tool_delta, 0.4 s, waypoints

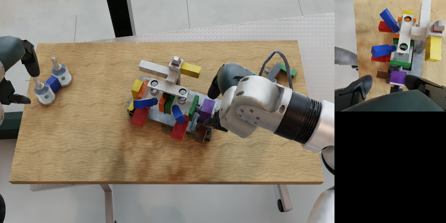R 58 594 316, -53 84 4, 18 6 98, 49, tips -28 47 125, -27 104 123, -53 37 50. L -263 573 355, 33 94 -11, 6 10 99, 51, tips 22 50 121, 23 109 118, 49 35 46. Camera 803, -3 89 46, 100 3 0

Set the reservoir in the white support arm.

R431497423520505476506i500499500m500500500 L534557527485536470507t500501500i500500500m500500500
